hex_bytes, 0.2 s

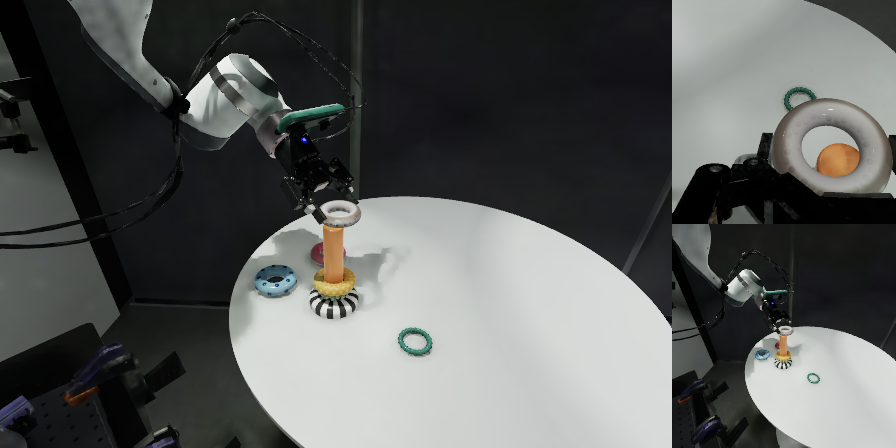R -1 300 574, 55 64 -53, -69 0 -72, 81. Camera 512, -1 49 87, 100 2 0

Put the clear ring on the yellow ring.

7EE8467F380080080086E
